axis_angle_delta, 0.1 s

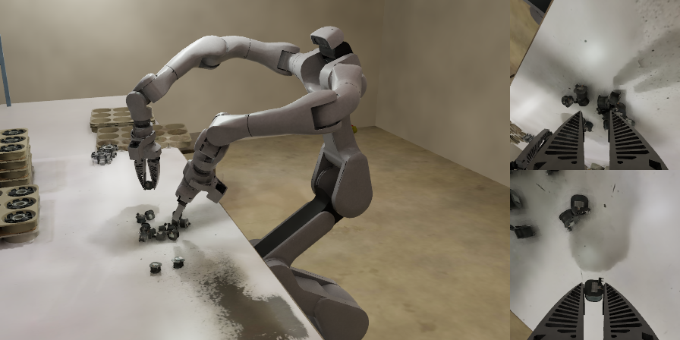R 434 -221 82, -7 -15 -99, 83 -56 3, 33. L 395 79 94, 18 -58 -80, 61 70 -37, 45. Base. Camera 748 1664 820, -34 -88 -34, -93 36 0

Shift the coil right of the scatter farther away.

right position: 1.5 -0.3 0.8; rotation: 0.65 -0.75 -0.12 9.6; gripper: 1.8
left position: -0.2 -2.1 -0.1; rotation: 0.42 0.25 -0.87 5.3; gripper: 4.5
base: 0.0 0.0 0.1
